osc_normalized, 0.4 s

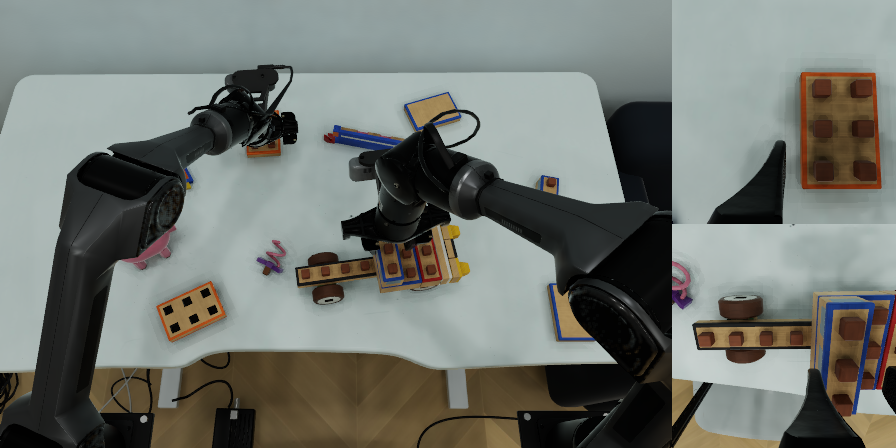R 277 -79 149, -2 0 -100, 15 -99 -1, 45. L 537 139 46, 50 4 -87, 8 -100 1, 85. Camera -3 6 854, 40 -1 -92, 0 -100 1

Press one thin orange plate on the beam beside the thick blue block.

[0.000, 0.000, 0.000, 0.000, 0.000, 0.000, 0.09, 0.045, -0.008, -0.080, 0.000, 0.000, 0.000, -0.72]
